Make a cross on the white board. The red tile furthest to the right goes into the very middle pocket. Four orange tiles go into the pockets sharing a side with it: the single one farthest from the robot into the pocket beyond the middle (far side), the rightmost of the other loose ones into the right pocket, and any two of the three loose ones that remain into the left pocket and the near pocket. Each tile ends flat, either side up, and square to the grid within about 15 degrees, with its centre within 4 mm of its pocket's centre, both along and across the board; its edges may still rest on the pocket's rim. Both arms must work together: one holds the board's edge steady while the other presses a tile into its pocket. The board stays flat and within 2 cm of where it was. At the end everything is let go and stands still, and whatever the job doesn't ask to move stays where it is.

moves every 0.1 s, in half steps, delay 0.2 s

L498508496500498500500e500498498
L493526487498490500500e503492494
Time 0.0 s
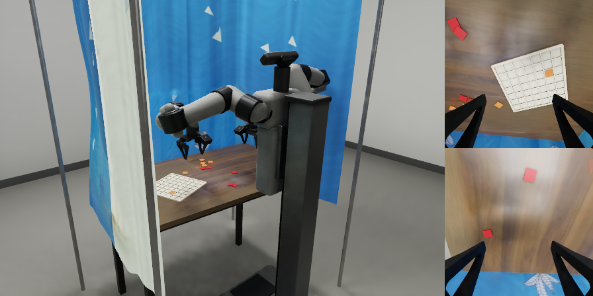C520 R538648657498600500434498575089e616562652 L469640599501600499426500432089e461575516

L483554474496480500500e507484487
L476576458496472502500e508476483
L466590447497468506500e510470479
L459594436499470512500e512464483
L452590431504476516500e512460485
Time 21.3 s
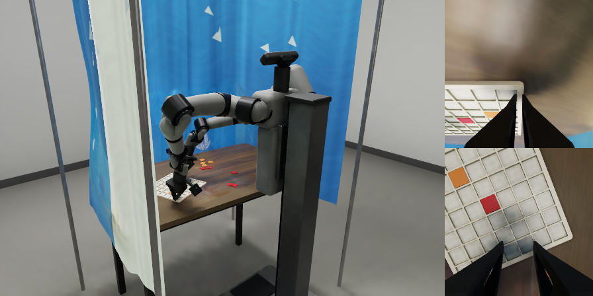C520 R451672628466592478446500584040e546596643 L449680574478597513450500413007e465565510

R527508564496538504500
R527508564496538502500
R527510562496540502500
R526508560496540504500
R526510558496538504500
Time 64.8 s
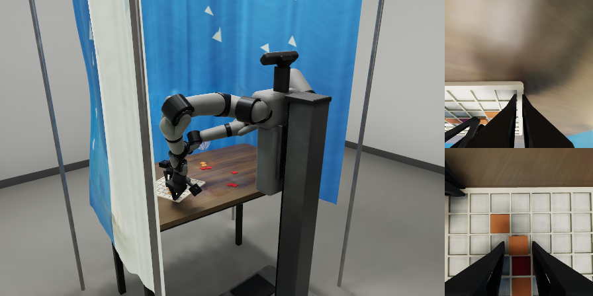C520 R441679600477588458413500549037e536604628 L449680574478597513451500413007e465565510

R500484502
R500486500508500495464
R502492500513500491464
R506500499517500488479
R499494494517498490500
R500494496509498493500
R500496498
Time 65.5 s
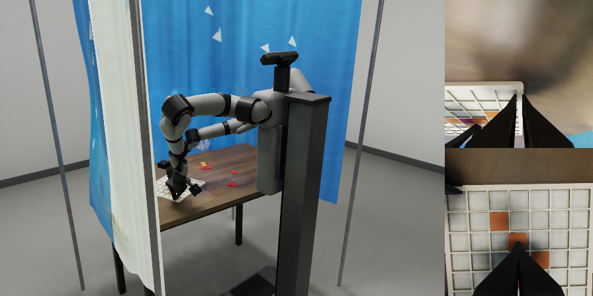C520 R441678600481592467413499550000e534601627 L449680574478597513451500413007e465565510

hold
R504500502
R504498498
hold
hold
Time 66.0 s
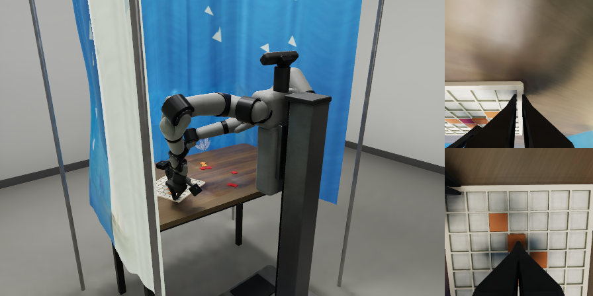C520 R441678600483594470413500549000e532600626 L449680574478597513450500413007e465565510

hold
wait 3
R504504500
R506506501
R508508501
R513514507
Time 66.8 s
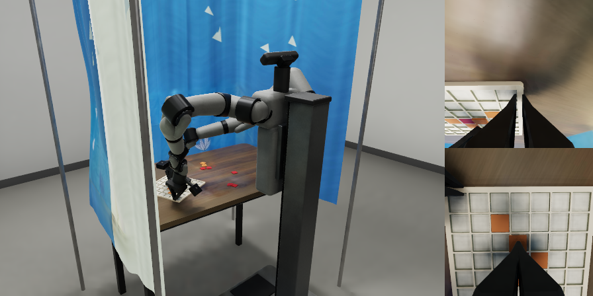C520 R441677599483594470413500549000e532600626 L449680574478597513450500413007e465565510

R511512505
R504510504
R500508502
R500510500
R500510500
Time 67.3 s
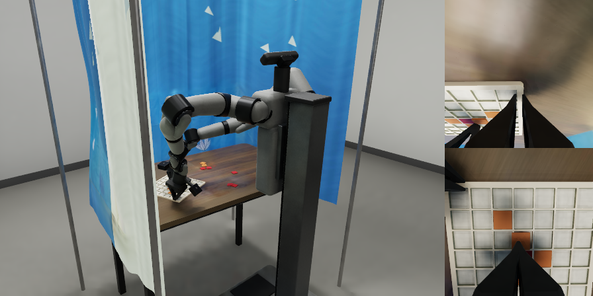C520 R442678600483594470412500548000e533600627 L449680574478597513450500413007e465565510

R500512500
R500512500
R500500500
R500500500
hold
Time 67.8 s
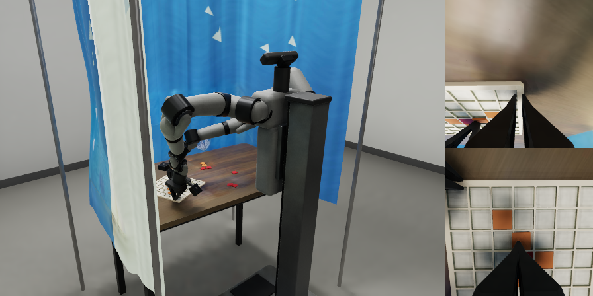C520 R442679600483594470413500549000e533601626 L449680574478597513450500413007e465565510

hold
R492504499
R486504499
R488502497
R489504495
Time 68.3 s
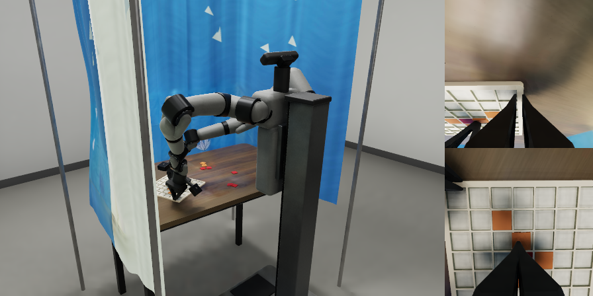C520 R441679600484594471413500549000e532600625 L449680574478597513450500413007e465565510

R487502493
R485502494
R491506495
R495510494
R500510496
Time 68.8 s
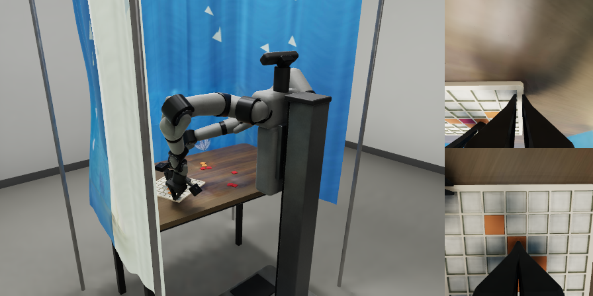C520 R439680600484594471413500549000e530599623 L449680574478597513450500413007e465565510

R502508496
R502508498
R500506496
R500506496
R502508498
R502508498
R502508498
R502496498
R502484498
R510476517502494498540
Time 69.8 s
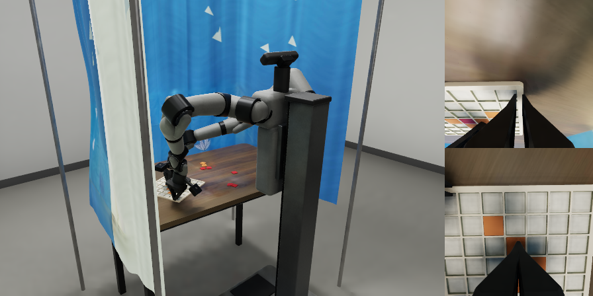C520 R439680600483594470413500549000e529599623 L449680574478597513450500413007e465565510

R523478542508488495540
R531488565512486495531
R536494571512484495511
R536496573513484493500
R536498573514484495500
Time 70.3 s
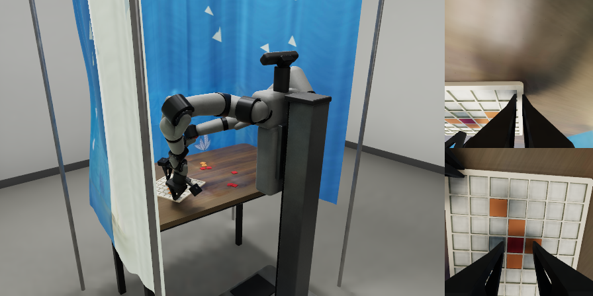C520 R442674606488596474409500541039e532596629 L449680574478597513450500413007e465565510

R534496571514482497500
R536498573514482495500
R536500575514484495500
R536500575516482496500
R536502573516482496500
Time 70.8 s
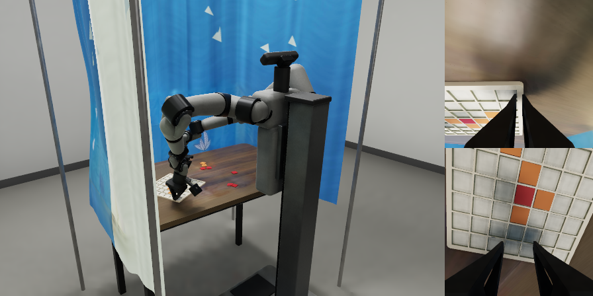C520 R452673625496599484403500525040e538591638 L449680574478597513450500413007e465565510

R536502573516484498500
R536502573514484499500
R534502573514482499500
R534502575516482498500
R534504575516482500500
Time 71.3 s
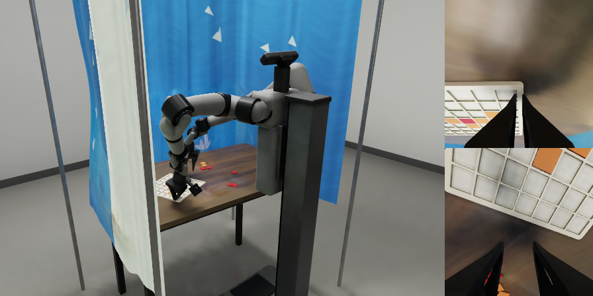C520 R460674641500600496400500510040e544587644 L449680574478597513450500413007e465565510

R532504573514484503500
R532504573514484503500
R532506571514482503500
R529506563514484501500
R521504546510490501500
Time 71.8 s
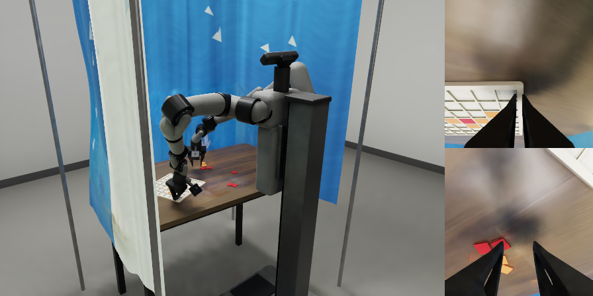C520 R469675658499600508400500493040e549583648 L449680574478597513450500413007e465565510

R516508539506492501500
R514510535506492501500
R516512535506494501500
R513512527504494502500
R510510523504496502500
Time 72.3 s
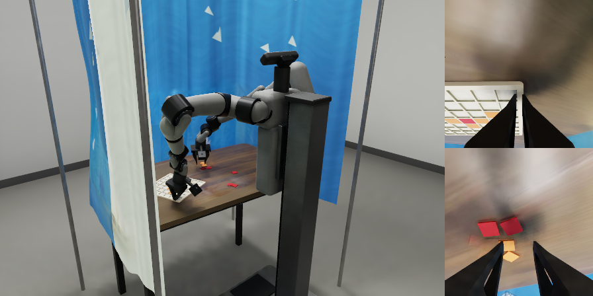C520 R472677666498599514401500486040e552582650 L449680574478597513450500413007e465565510

R510508519
R510508515502496502500
R508508515
R510508515504496500500
R508506515
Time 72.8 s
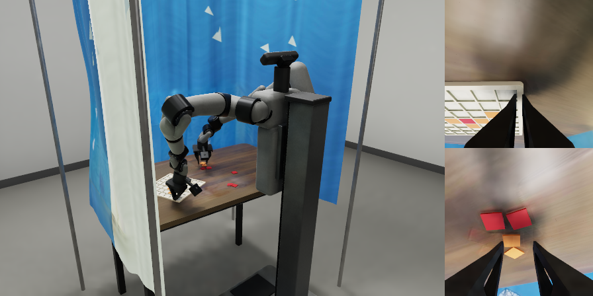C520 R474678670496598517402500483040e553582650 L449680574478597513450500413007e465565510

R507506513
R505504512
R503504508
R500502504
R500504504
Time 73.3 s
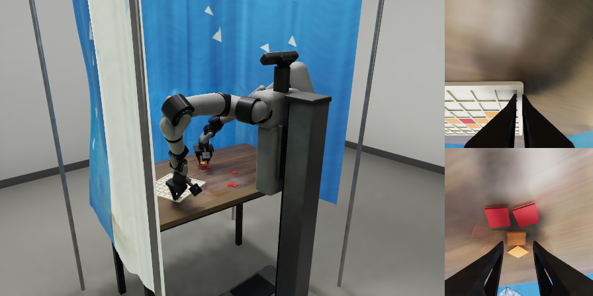C520 R475679672497598519402501481040e553582651 L449680574478597513450500413007e465565510

hold
hold
hold
hold
hold
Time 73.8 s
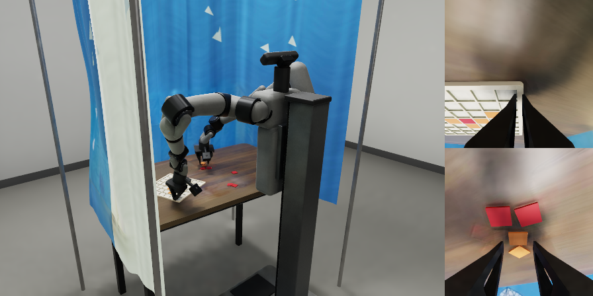C520 R476679673497598519402501481040e553583651 L449680574478597513450500413007e465565510

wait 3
R502502500502498502500
R502508502
R502508502
R502510500
R500508500
R502508502
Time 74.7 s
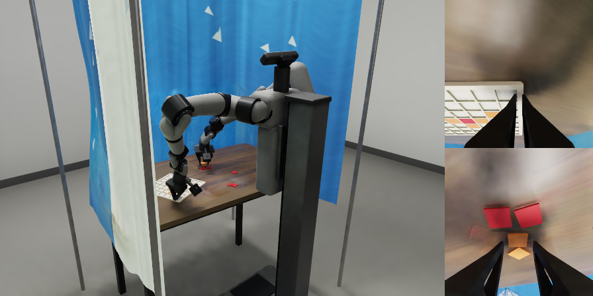C520 R476681673496598519402500481040e553583651 L449680574478597513450500413007e465565510

R498506496
R498506496
R500500500
hold
hold
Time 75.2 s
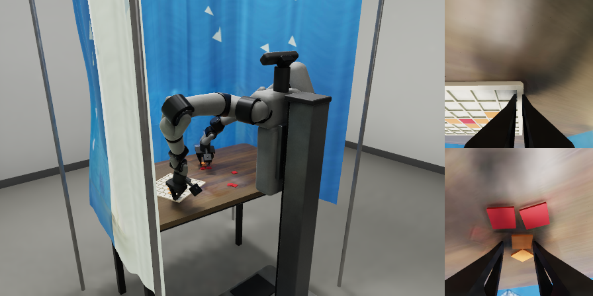C520 R477682674496598520402500481040e553584650 L449680574478597513450500413007e465565510

hold
R498500498500500500479
R498500498500500500479
R500500500500500500489
R500500500500500500495
R500500500500500500495
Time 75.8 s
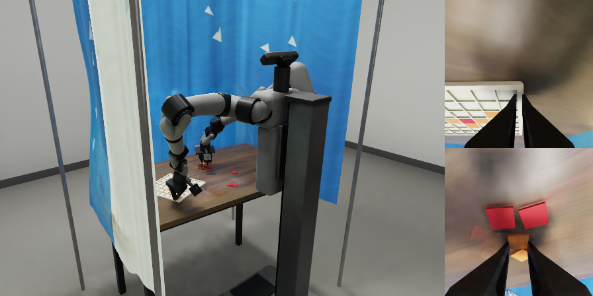C520 R476682674496598520402500481024e553583651 L449680574478597513450500413007e465565510

R500500500500500500495
R500500500500500500505
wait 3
R500484500
R500468500
R492462479500494500500
R489462471502488498500
R482476446500482498500
R477482436500478498500
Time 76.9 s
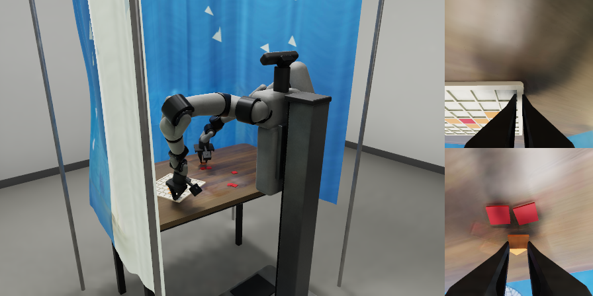C520 R475677671495598519403499477024e554581651 L449680574478597513450500413007e465565510

R477488430500476498500
R479488450500482500500
R477490450502482500500
R476492444502478498500
R472492427500474498500
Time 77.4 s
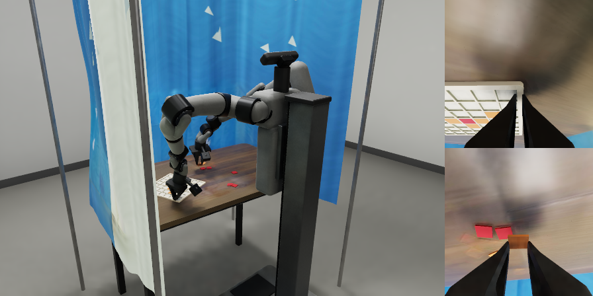C520 R470674657492598518407499462024e552579650 L449680574478597513450500413007e465565510

R478490444500482500500
R481494450502482500500
R478496444502478500500
R472496428502474498500
R478496448500482500500
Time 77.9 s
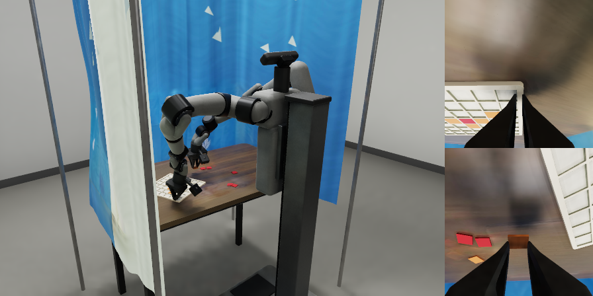C520 R464673643489598516416500445024e547579647 L449680574478597513450500413007e465565510

R483498454502482500500
R482502446502480498500
R474502428500476498500
R478498442498482500500
R482502448500482500500
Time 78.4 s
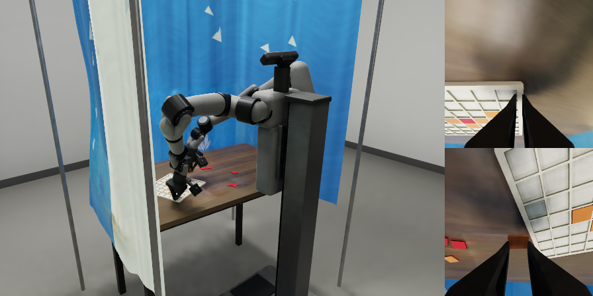C520 R458672628486598515427500431024e541580642 L449680574478597513450500413007e465565510

R480506444502478500500
R474506428500476500500
R478498440498482500500
R483502454498486500500
R484508461500486500500
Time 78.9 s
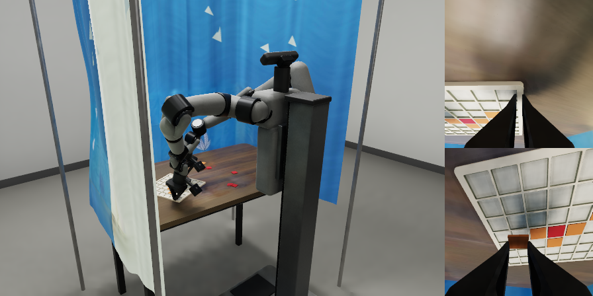C520 R453673614484598512440500420024e535582635 L449680574478597513450500413007e465565510

R486512461500486500500
R487506455498486500500
R490504463498490500500
R494504477500492500500
R494504481500492500500
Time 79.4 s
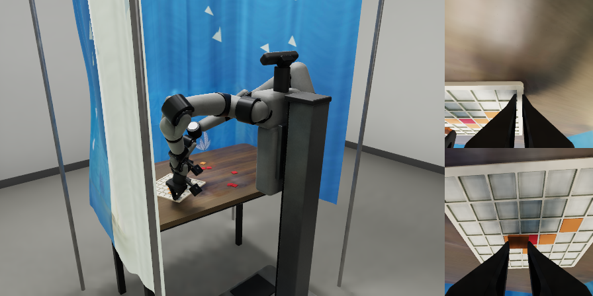C520 R450675607483598511447500415024e531584630 L449680574478597513450500413007e465565510

R494504483500494500500
R497502488
R501504492
R502510496
R502514498
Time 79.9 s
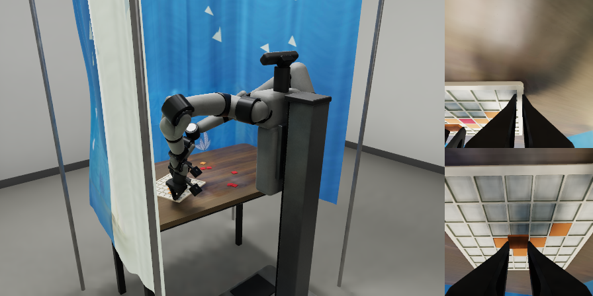C520 R449675605483598511450500413024e529584627 L449680574478597513450500413007e465565510

R500512496
R499506494
R499500494
R502500496
hold
